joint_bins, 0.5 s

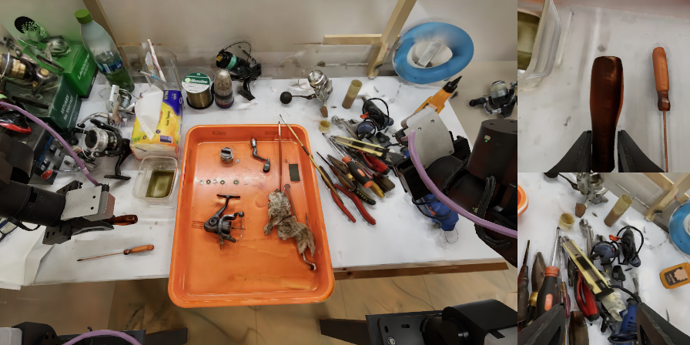R joints 6 53 26 -7 2 -30, 306 -285 166, 83 4 -56, 34 -84 43, 46. L joints 17 96 47 -49 30 104, 233 295 48, 2 -52 -86, -100 -9 3, 17. Camera 55 13 567, 47 -5 -88, -6 -100 3

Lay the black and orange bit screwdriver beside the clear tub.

88 162 142 146 107 138 153 127 136 122 142 128 128 0
